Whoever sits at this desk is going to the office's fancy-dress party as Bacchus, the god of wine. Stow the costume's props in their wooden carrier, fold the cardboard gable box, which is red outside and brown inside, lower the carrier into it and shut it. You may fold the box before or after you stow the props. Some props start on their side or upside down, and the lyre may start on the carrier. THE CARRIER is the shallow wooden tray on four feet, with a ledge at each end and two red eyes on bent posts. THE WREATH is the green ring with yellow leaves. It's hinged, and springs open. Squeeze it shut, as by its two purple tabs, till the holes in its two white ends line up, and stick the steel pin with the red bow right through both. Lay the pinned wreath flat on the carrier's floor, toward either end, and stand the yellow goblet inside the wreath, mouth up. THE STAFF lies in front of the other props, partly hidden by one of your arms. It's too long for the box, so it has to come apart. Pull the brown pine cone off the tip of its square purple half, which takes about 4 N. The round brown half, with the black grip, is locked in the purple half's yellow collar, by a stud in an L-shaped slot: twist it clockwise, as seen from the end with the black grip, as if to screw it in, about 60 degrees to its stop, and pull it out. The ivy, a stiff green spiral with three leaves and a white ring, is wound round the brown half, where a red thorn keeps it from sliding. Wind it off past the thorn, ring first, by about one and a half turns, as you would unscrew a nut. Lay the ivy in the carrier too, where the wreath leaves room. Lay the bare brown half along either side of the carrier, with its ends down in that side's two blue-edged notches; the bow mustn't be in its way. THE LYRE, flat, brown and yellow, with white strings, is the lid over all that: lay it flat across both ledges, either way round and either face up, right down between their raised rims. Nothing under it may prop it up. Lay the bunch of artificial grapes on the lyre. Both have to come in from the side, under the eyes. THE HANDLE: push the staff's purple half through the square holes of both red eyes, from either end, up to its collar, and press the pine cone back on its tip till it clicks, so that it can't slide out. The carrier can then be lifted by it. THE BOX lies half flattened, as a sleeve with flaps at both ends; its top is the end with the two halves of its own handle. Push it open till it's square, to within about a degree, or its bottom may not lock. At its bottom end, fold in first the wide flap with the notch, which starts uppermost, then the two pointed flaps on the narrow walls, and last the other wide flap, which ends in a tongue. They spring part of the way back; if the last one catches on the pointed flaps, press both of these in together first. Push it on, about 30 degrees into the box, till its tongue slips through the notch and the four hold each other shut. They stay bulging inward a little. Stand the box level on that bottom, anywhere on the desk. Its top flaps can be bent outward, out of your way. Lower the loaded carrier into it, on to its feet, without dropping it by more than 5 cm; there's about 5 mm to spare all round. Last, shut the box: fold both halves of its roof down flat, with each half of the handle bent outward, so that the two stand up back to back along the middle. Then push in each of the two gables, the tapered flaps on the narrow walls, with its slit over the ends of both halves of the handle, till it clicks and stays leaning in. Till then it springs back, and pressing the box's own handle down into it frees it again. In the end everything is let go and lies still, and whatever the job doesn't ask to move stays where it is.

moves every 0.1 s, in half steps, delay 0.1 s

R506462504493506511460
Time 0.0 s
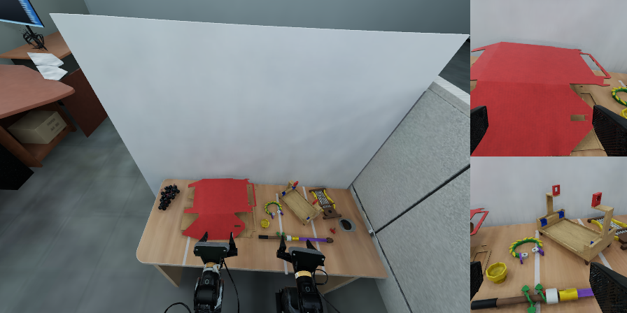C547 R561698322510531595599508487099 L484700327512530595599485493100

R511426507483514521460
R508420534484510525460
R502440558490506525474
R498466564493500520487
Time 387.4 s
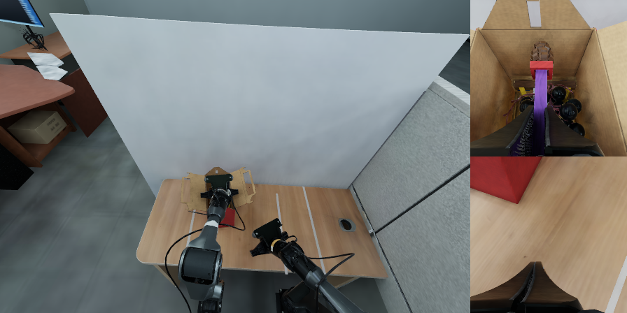C547 R527707326474581552589500546000 L481698379492574567599499512011

L498510496
L498508496
L498508496
L498508496
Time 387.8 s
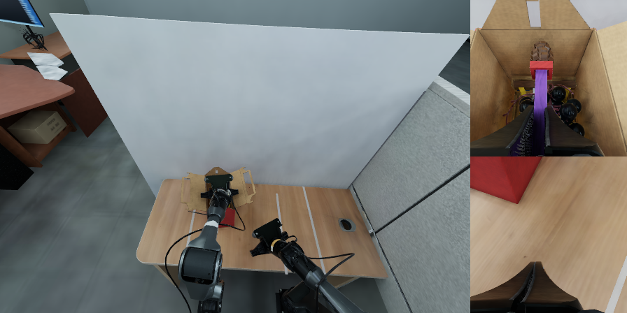C547 R527707326474581552589500546000 L481698379492574567599499512011

L498508496
L498508496
L500506496
L500506496
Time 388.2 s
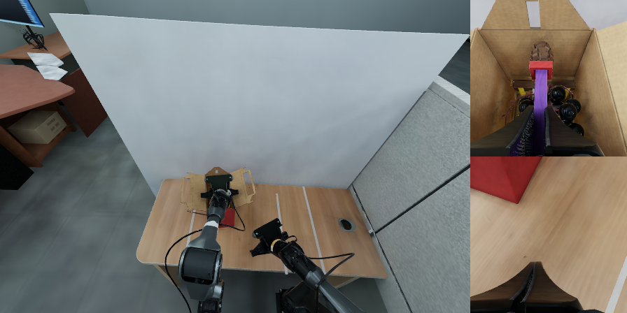C547 R527707326474581552589500546000 L482698379493573567599499512011

L498506496
L498506496
L498506496
L500506496
L500504496
L500504498
L498504498
L498504498
L498504498
L500504498
L500504498
L500504498
L498504498
L498504498498498500530
L500504498498498500530
L500502498498500500522
hold
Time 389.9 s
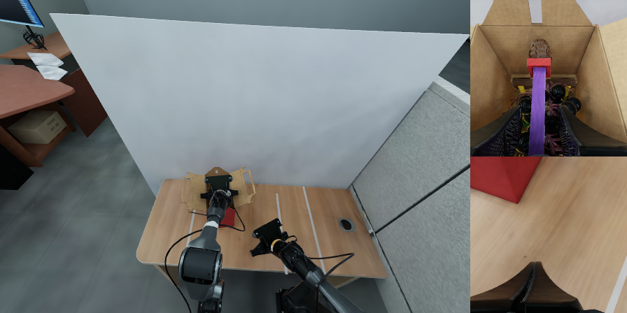C547 R527707326474581552589500546000 L481699378492574566599499513039

L500498504
L500496504
L502496504
L502496504
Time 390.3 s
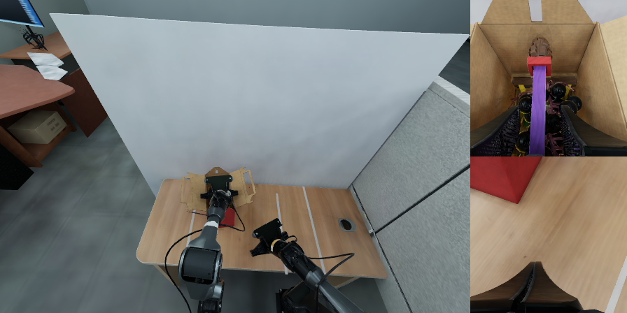C547 R527707326474581552589500546000 L481699378492575566599500512039

L500496502
L500496502
L500496502
L500496502
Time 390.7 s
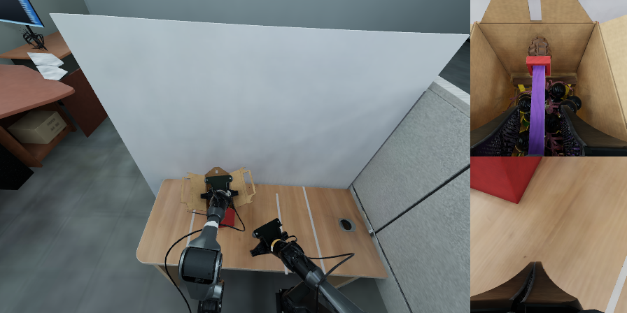C547 R527707326474581552589500546000 L481699378493574566599499512039

L500496502
L500496502
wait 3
R499480518497504512540 L502464498502500500517
R498458534496508524540 L502432494502500500517
R497438548492510537540 L493404488504498498509
R496432552491510541525 L487392481506498494500
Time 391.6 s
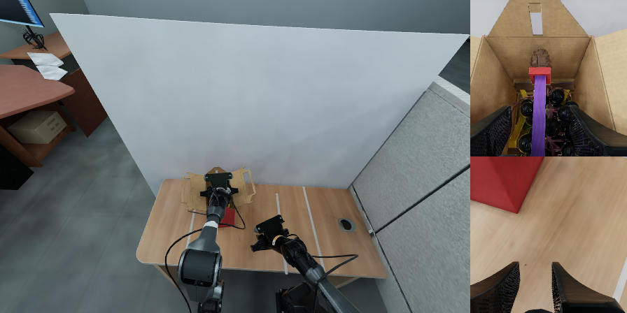C547 R527702331467579552591510541044 L481690378492574567599499512056

R496430552489510545511 L462396467513496481500
R494430553489510545500 L439404454520492473500
R493438549489508543500 L431424451524492466500
R493446545489508541500 L435442454524494466500
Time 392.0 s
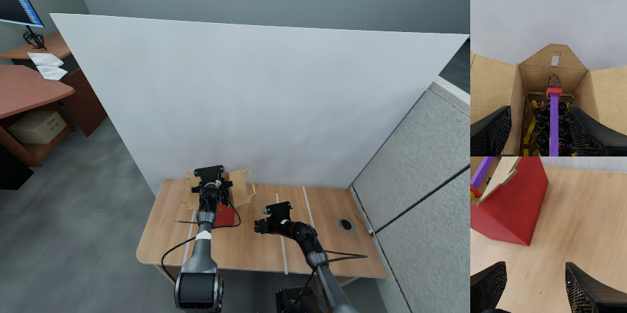C547 R527691341453572551588534533055 L472673373498567575597484516056

R494460532490506533500 L453470463518496475500
R494464534492506533500 L453486461518498473500
R497468540490508537500 L447492457520496469500
R496476532492506529500 L460496465516498475500
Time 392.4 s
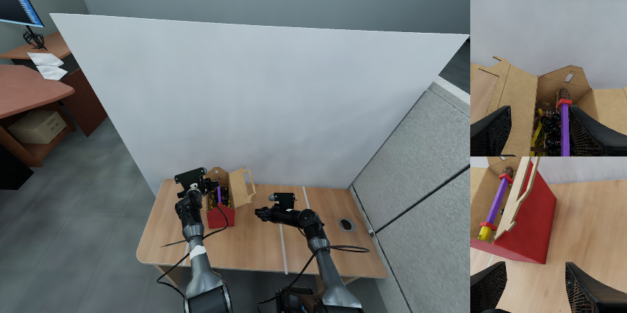C547 R527684348443565551582551526055 L461668367505557582593467518056

R496478534492508531500 L460494465520498475500
R495480538492508535500 L453494461522496470500
R496484532494506530500 L462496467518498477500
R496486536494506532500 L462498467522498472500
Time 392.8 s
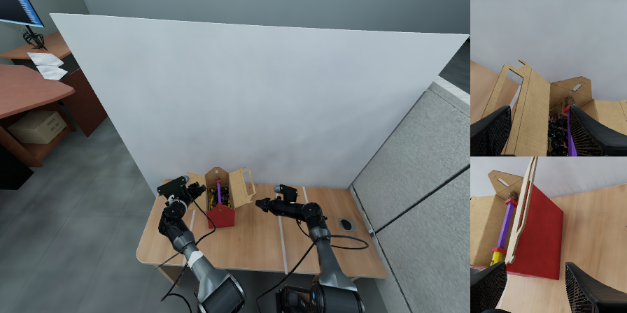C547 R528682355437556553573565518055 L452667361508546588586452518056

R497486540492508535500 L453506463524498470500
R496488532494506530500 L462512468518500473500
R496490528496506526500 L479534481513502479500
R496490524498504524500 L493552490509504485500
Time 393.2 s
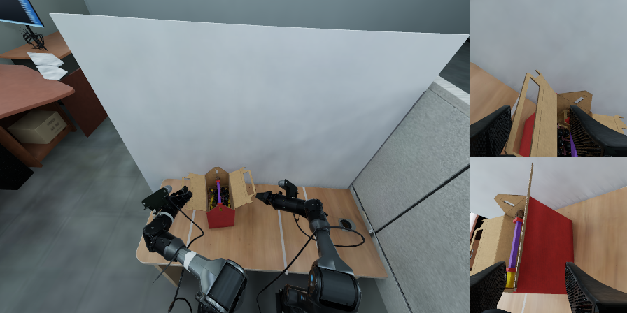C547 R528681361432548555563576512055 L444667357509536593579441515056

R497492522497502522500 L497562492505502488500
R497492520497502520500 L497556492505502490500
R497492514497502516500 L500546494505502492500
R497492508499500512500 L504532496504502494500
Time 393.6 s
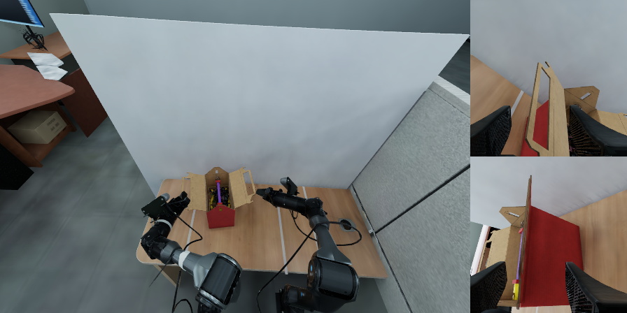C547 R528681365429543556556583508055 L442676356511533594577437513056

R497492510499500514500 L508518497504502494500
R497492514499500516500 L510508497502502494500
R497492516499502518500 L510506499502502494500
R497490516499502518500 L510506499502504494500
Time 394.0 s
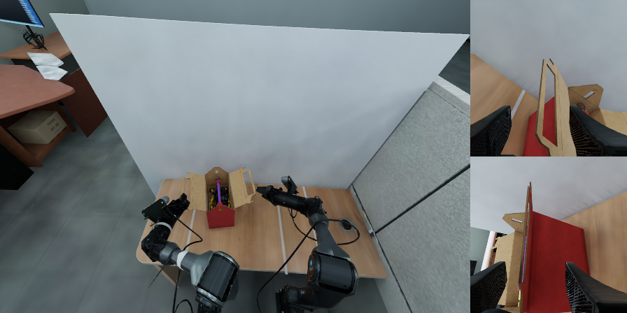C547 R528681368427539557550586506055 L442678355511533594577437513056

R497490514499502516500 L510506499502504494500
R497490514499502516500 L508506499
R497490510499500514500 L506504500
R496492504501498510500
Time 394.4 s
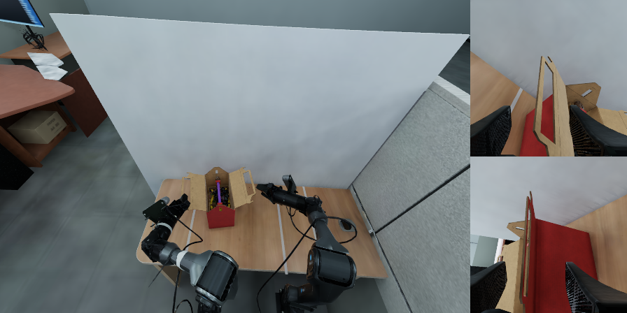C547 R528681371427534559544590503055 L443678355513532594575435512056

R498492498500498506500
R498492496
R498492496
R498492496
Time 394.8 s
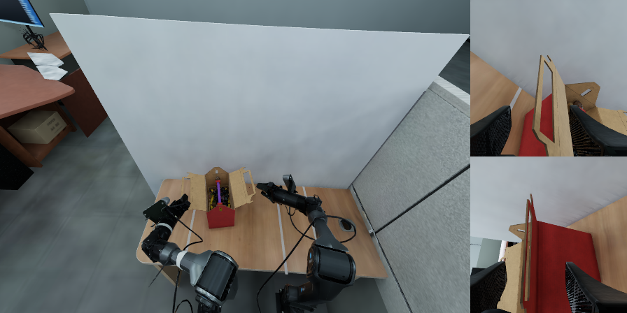C547 R528680371426534558543590503055 L443679355513532594575435511056

R498494496
R498496498
hold
hold
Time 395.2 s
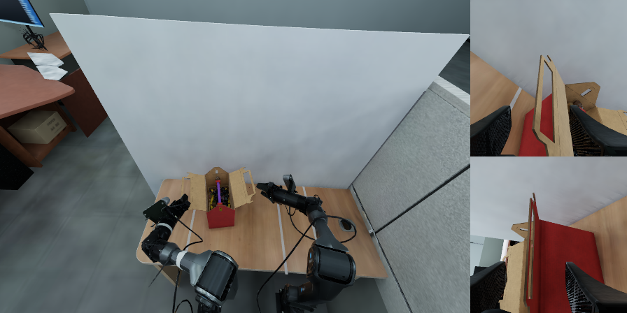C547 R528680371425532558542591503055 L443679355513532594575435511056

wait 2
R477498512504500494500 L501504516
R457498521505500490500 L502508530
R457500521505500490500 L500510530
R464508525501502492500 L498510532
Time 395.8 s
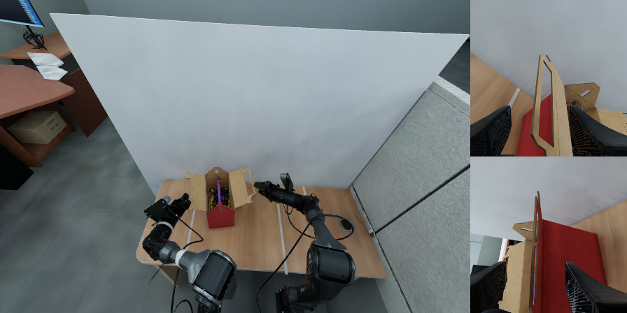C547 R522679372425533558545589506055 L444680358514531594574434511056

R470514526 L496508530
R476518528 L496506530
R479516521 L496502524
R489512515 L496500524
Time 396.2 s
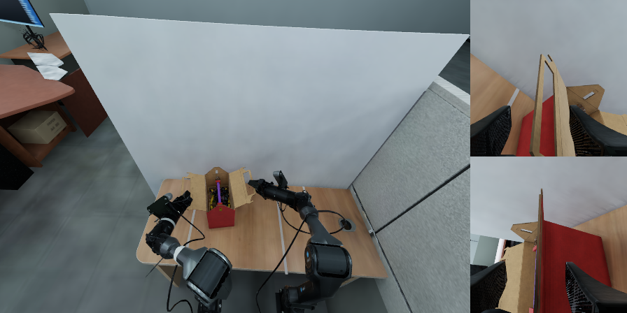C547 R518680376426534558546589505055 L445682362514532594574434511056

R495508508 L495498522500500506500
R498506506 L496498524
R500504504 L493498522
R500504504 L493498522
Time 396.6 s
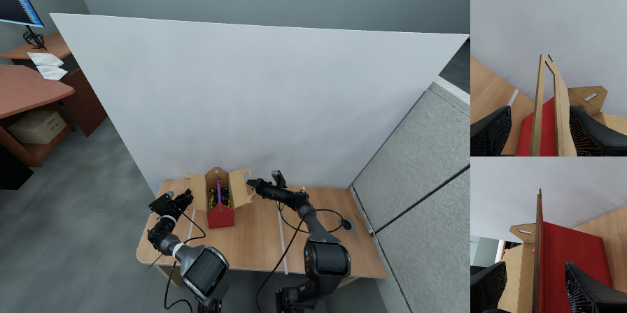C547 R518681376426534558545589505055 L445683365514532594574434511056

R500504504 L493496520
R500504504 L495494516
R498504502 L495494510
L495492508
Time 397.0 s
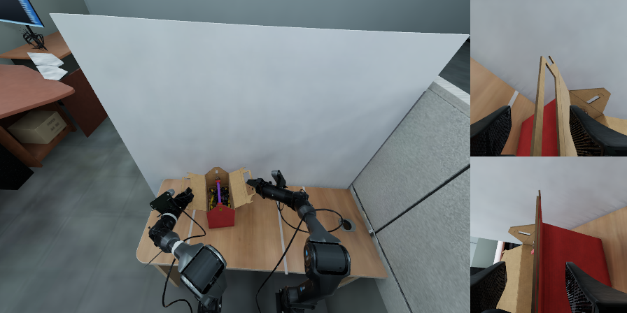C547 R518681377427535559546588505055 L445683367514532594574434511056

L494492506
L494492506
L494492506
L496494504
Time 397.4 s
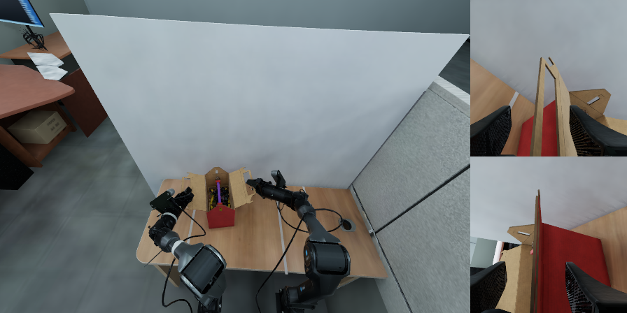C547 R518681377427535559547588505055 L444683367514532594575435511056

L498498502
hold
hold
R500500500500500500495 L500498500500502500495
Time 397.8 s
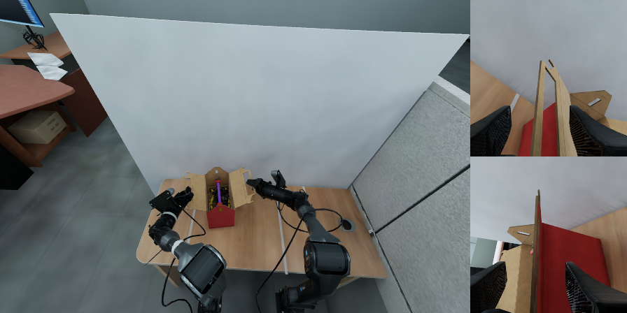C547 R518681377427535559547588505055 L444683368513532594576435511056

R500500500500500500495 L500498500500502500495
R500500500500500500492 L500500500500500500492
R500500500500500500492 L502502498500500498492
R500500500500500500492 L502502498500502498492
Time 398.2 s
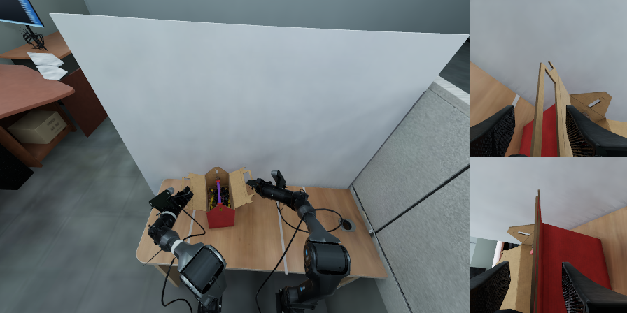C547 R518681377427535559547588505045 L444682368513532594576436511046

R500500500500500500492 L502502498500502498492
R500500500500500500492 L502502498500500498492
R500500500500500500492 L504500500500500500492
R500500500500500500492 L502502500500500500492
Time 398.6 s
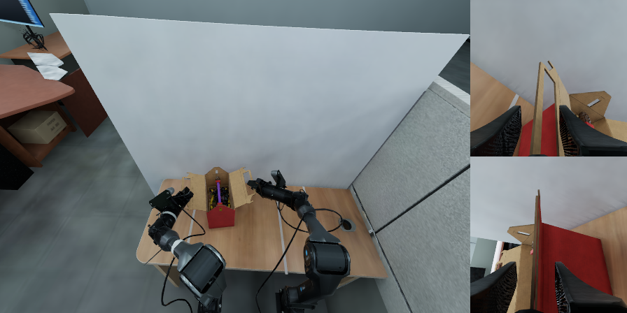C547 R518681377427535559547588505033 L444682368514532594576435511034

R500500500500500500492 L500502498500500500492
R500500500500500500492 L500500498500500500492
R500500500500500500492 L502500500500500500492
R500500500500500500492 L502502500500500500492
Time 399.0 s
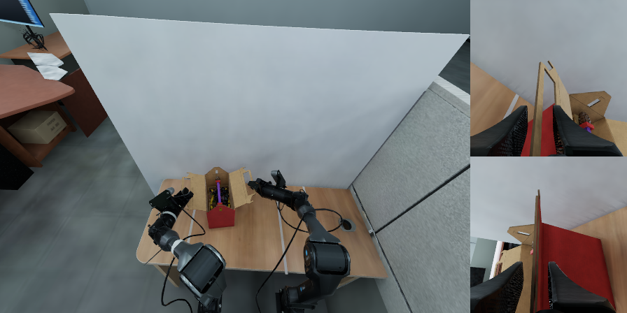C547 R518681377427535559547588505021 L444682368514532594576435511023

R500500500500500500492 L502500500500500500492
R500500500500500500492 L500500498500500500492
R500500500500500500494 L500500498500500500493
R500500500500500500495 L500500500500500500494
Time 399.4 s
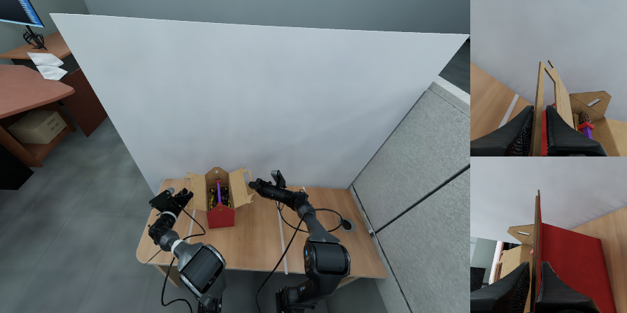C547 R518681377427535559547588505009 L444683368514532594575435511011

R500500500500500500495 L502500500500500500495
R500500500500500500495 L502500500500500500495
L500500500500500500495
L500500500500500500495
